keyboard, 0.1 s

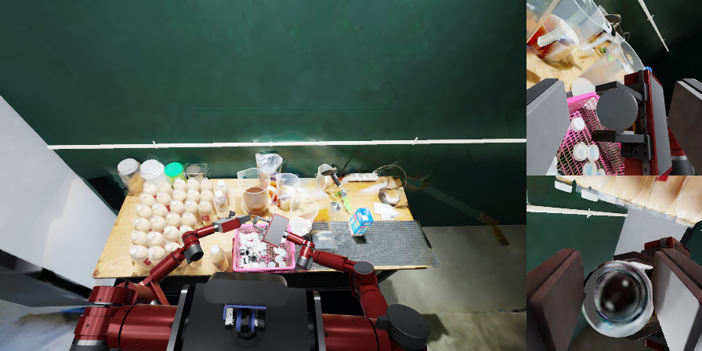R -17 1032 554, -91 -6 41, -41 28 -87, 36. L -77 989 553, 84 24 48, 47 -76 -45, 56. Camera 1269, 1 77 64, 100 -1 0

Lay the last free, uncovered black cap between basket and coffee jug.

R> x4 L> x1
